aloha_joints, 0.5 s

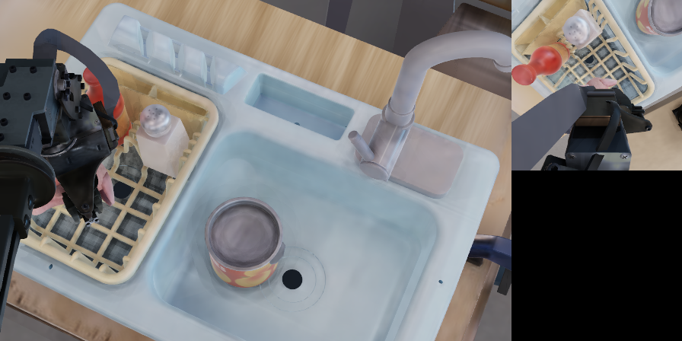R joints 28 1 14 1 74 64, 265 142 83, -1 2 -100, -60 -80 -1, 37. Camera 97 -110 708, 36 18 -92, 45 -89 0
[0.487, 0.024, 0.245, 0.018, 1.285, 1.118, 0.71]

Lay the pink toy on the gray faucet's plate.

[0.477, 0.007, 0.245, 0.019, 1.292, 1.119, 0.00]
